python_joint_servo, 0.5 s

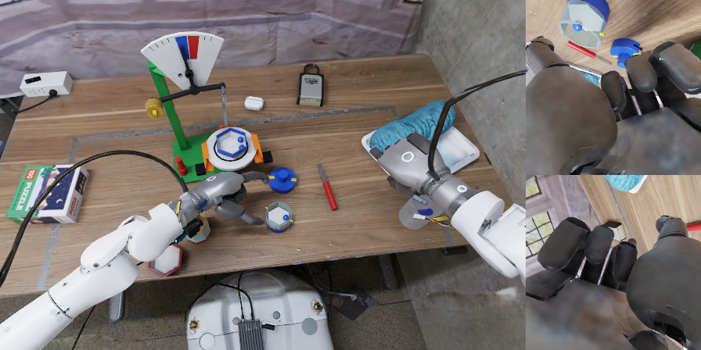R joints -110 -49 39 -143 -66 10 23, 418 -323 205, 46 -31 -83, -88 -29 -38, 36, tips -46 -141 237, -44 -187 237, -14 -136 142, 7 -136 145, 23 -142 130. L joints 46 55 45 -121 12 6 -7, 416 -36 104, -15 -65 -75, 97 -23 0, 92, tips -48 114 231, -50 222 232, -12 139 144, 10 141 147, 28 145 133. Camera 98 -4 788, 50 -7 -86, -13 -99 0
right.servo_j([-1.927, -0.855, 0.684, -2.494, -1.145, 0.168, 0.401])
right.gripper.move(0.036)
right.move_thumb(-0.046, -0.141, 0.237)
right.move_index(-0.044, -0.187, 0.237)
right.move_middle(-0.014, -0.136, 0.142)
right.move_ring(0.007, -0.136, 0.145)
right.move_little(0.023, -0.142, 0.130)
left.servo_j([0.808, 0.952, 0.787, -2.116, 0.203, 0.113, -0.128])
left.gripper.move(0.092)
left.move_thumb(-0.048, 0.114, 0.231)
left.move_index(-0.050, 0.222, 0.232)
left.move_middle(-0.012, 0.139, 0.144)
left.move_ring(0.010, 0.141, 0.147)
left.move_little(0.028, 0.145, 0.133)

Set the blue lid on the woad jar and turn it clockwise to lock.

right.servo_j([-1.644, -1.005, 0.464, -2.356, -0.729, 0.057, 0.504])
right.gripper.move(0.045)
right.move_thumb(-0.047, -0.139, 0.237)
right.move_index(-0.045, -0.191, 0.238)
left.gripper.move(0.094)
